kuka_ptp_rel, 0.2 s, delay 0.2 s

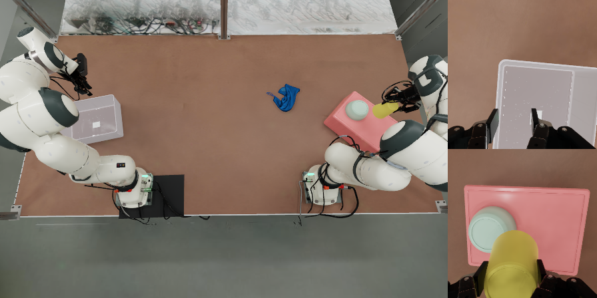R joints -37 -20 -7 -140 4 115 -5, 307 -791 272, 2 12 -99, -64 -76 -10, 63. L joints 3 2 22 -123 -4 115 100, 446 728 214, -14 -13 -98, -94 -28 18, 44. Camera -165 30 1238, 27 -1 -96, -1 -100 0

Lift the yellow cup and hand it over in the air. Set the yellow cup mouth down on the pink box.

R: PTP_REL {A1 -0.57, A2 0.52, A3 -0.33, A4 -0.54, A5 -0.81, A6 1.29, A7 -0.24}
R: GRIP(23.5)
L: PTP_REL {A1 0.59, A2 0.97, A3 0.35, A4 -0.08, A5 0.15, A6 1.56, A7 1.39}
L: GRIP(43.8)
